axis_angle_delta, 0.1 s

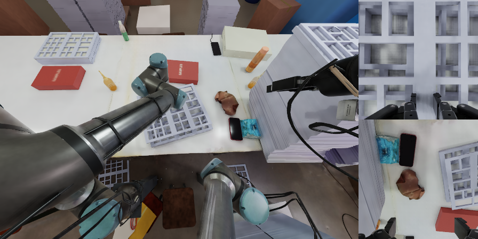R 374 -352 1159, 48 -3 -88, 2 100 -2, 87. L 553 64 810, -5 1 -100, -26 97 3, 28. Camera 167 7 1436, 38 -5 -92, -6 -100 3

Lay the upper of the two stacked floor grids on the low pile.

left position: -1.2 -2.4 -1.8; rotation: -0.06 0.32 -0.95 1.3; gripper: 0.0
